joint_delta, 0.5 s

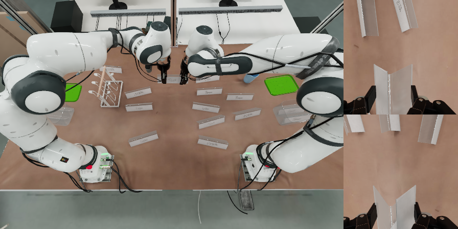R joints 25 21 20 -105 2 134 133, 467 -37 200, 0 20 -98, -100 1 0, 61. L joints -22 24 -27 -99 12 120 -141, 468 71 211, 0 1 -100, 100 -1 0, 60. Camera -53 22 936, 35 1 -94, -1 -100 -1

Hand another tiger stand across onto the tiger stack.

R500503501502500500501461 L500503500505497494502528
